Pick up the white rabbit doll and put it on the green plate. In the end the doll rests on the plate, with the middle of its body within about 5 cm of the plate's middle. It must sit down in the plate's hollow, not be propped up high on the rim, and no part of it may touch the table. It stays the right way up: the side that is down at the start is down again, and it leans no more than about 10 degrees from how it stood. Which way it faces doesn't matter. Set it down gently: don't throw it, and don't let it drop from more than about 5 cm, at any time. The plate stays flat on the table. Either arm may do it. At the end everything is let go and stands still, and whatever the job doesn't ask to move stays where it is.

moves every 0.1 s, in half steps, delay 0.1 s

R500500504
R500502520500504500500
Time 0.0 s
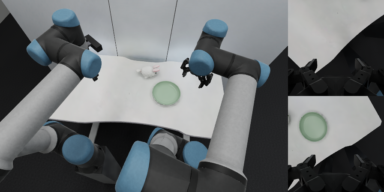C559 R559661369499600500571500430085 L438658376501600500570499429085

R499504542500510500500
R497508565500516500500
R494514585500520500500
R488522604500524500500
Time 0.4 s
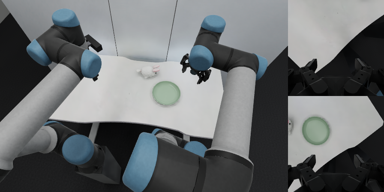C559 R559662378500600500566500425085 L438658376501600500570499429085

R479532621498528500500
R469546632498532500500
R456560642498534500500
R442574645500536500500
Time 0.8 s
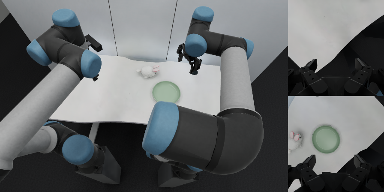C559 R555668400500600500551500414085 L438658376501600500570499429085

R428588645500536500500
R415602640500536500500
R406614631498534500500
R399622618498534500500
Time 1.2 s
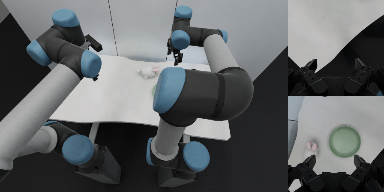C559 R542684427500600500530500405085 L438658376501600500570499429085

R395628602498532500500
R393628587500530500500
R399622570500528500500
R408610555500524500500
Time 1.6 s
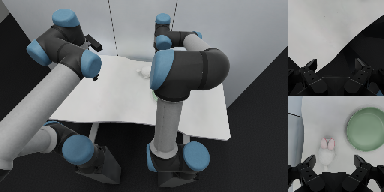C559 R523706446500600500510500401085 L438658376502600500570499429085

R424594539498520500500
R440574525498514500500
R463548512498508498500
R482524504
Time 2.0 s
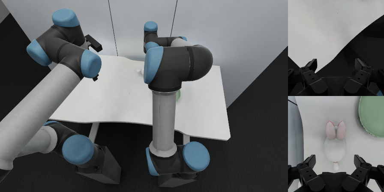C559 R510721453500600500498500400085 L438658376502600500570499429085

R496510498
R500506496
R500506496
R500504496
R500504496
R500504498
R500504498
hold
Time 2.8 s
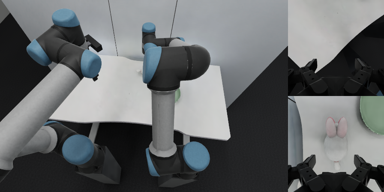C559 R509723453500600500498500400085 L438658376502600500570499429085

hold
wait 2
R504510500
R510520499
R510528501
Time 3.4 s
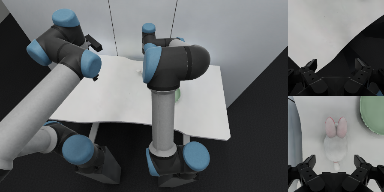C559 R509724453500600500498500400085 L438658376502600500570499429085

R506530501
R502530502
R504532500500500502500
R504532500
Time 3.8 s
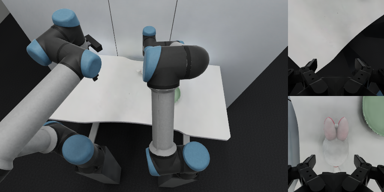C559 R510729453500600500498500400085 L438658376502600500570499429085

R502532500
R502532502
R502532502
R502532500
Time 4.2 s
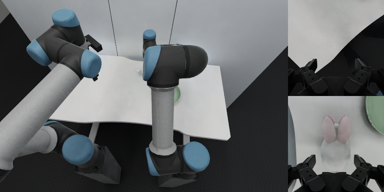C559 R510735453500600500498500400085 L438658376502600500570499429085

R502530500
R502532500
R500532500
R500528500
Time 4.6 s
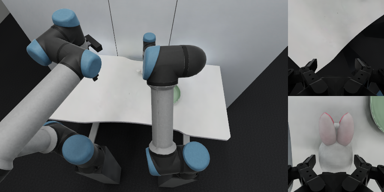C559 R510741453500600500498500400085 L438658376502600500570499429085

R502522500
R502516500
R502512500
R502506502500500500460
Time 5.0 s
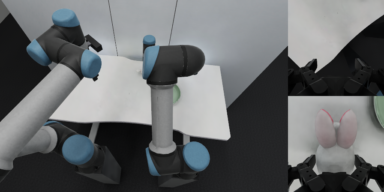C559 R510744453500600500498500400085 L438658376502600500570499429085

R502502502500500500460
R502498502500500500460
R500496500500500500460
R500494502500500500460
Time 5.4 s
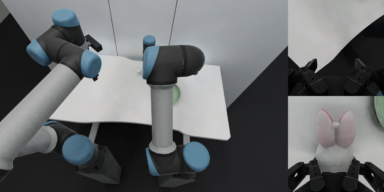C559 R510745453500600500498500400048 L438658376502600500570499429085

R502492502502500500460
R502492502502500500462
R502490502502500500462
R500484502500500500462
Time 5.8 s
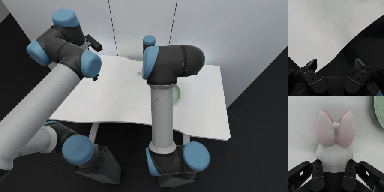C559 R510744453500600500498500400038 L438658376502600500570499429085

R500476502
R500458504
R500444504
R500442504
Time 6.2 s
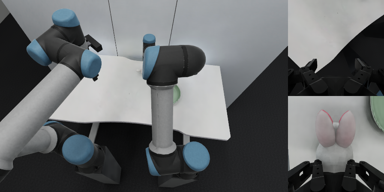C559 R510741452500600499498499400038 L438658376502600500570499429085

R500448504
R501466506
R501478506
R501490506
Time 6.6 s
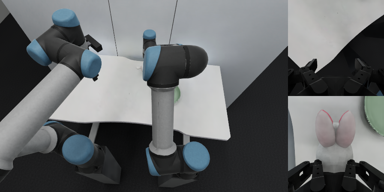C559 R510734452500600499498499400038 L438658376502600500570499429085

R501490506
R501490506
R500492504
R500496502
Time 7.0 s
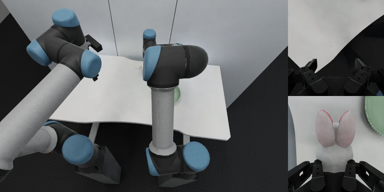C559 R510733453500600500498500400038 L438658376502600500570499429085

hold
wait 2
R513498490
R542496465
R581494429
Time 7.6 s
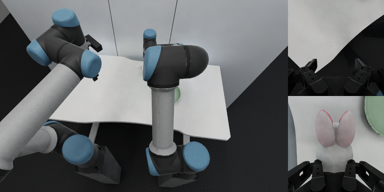C559 R511733452500600500498500400038 L438658376502600500570499429085

R609494393
R618496364
R612500349
R594504351
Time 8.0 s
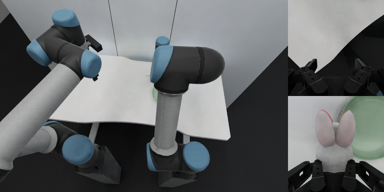C559 R530732432500600500498500400038 L438658376502600500570499429085

R570506373
R541506413
R518504460
R503502488
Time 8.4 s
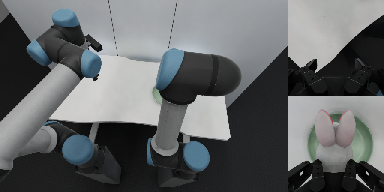C559 R542733412500600500498500400038 L438658376501600500570499429085

hold
R500502496
R500504498
R500504498
R500504498
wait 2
R503508492
R508514483
R506524485
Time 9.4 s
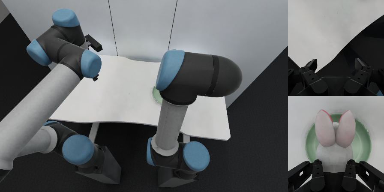C559 R543733410500600500498500400038 L438658376501600500570499429085

R503530494
R500534500
R500534500
R500528500
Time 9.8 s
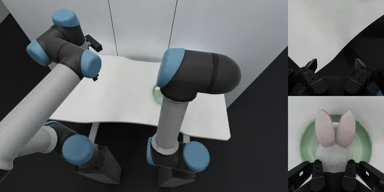C559 R543738409500600500498500400038 L438658376501600500570499429085

R500524500
R500516498
R500512498
R500506498500500498540
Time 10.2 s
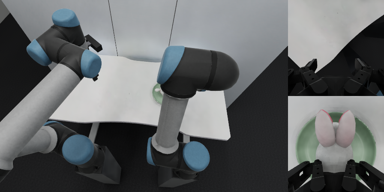C559 R543742409500600500498500400038 L438658376501600500570499429085

R500504500500500498540
R500502500498500500540
R500502500498500500539
R500500500500500500526
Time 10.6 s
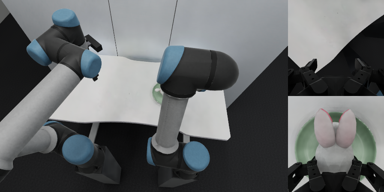C559 R543742409500600500498500400065 L438658376501600500570499429085

R500498500500500500514
R500486500
R500474500
R500440502
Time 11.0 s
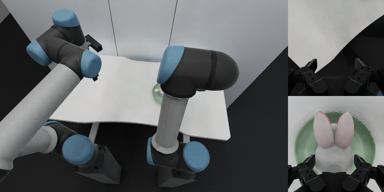C559 R543742408500600499498499400085 L438658376501600500570499429085

R500414504
R500396504
R500398504
R500420502
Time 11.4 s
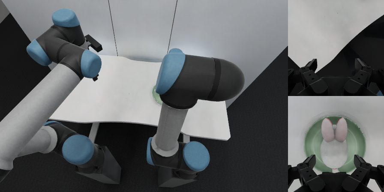C559 R543727408500600499498499400085 L438658376501600500570499429085

R500438504
R500468502
R500482502
R500496502
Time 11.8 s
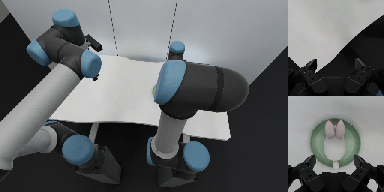C559 R543718409500600499498499400085 L438658376501600500570499429085

R500496502
hold
hold
hold
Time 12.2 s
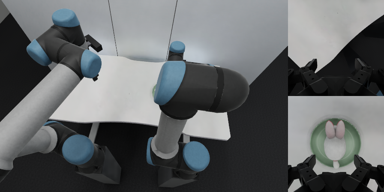C559 R543718409500600499498499400085 L438658376501600500570499429085

hold
hold
hold
hold
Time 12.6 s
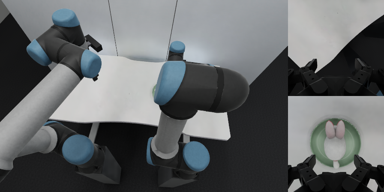C559 R543718409500600499498499400085 L438658376501600500570499429085

hold
hold
hold
hold
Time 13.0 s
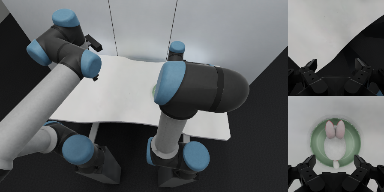C559 R543718409500600499498499400085 L438658376501600500570499429085

done
